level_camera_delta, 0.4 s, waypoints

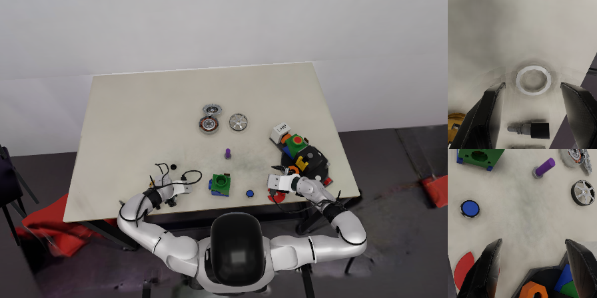R 182 904 400, -60 60 53, 17 -55 82, 60. L -206 1028 352, 0 100 0, 26 0 -96, 48. Camera 1049, 0 87 50, 100 0 0

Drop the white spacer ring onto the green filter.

R500500500501501500501 L500512500500500500501
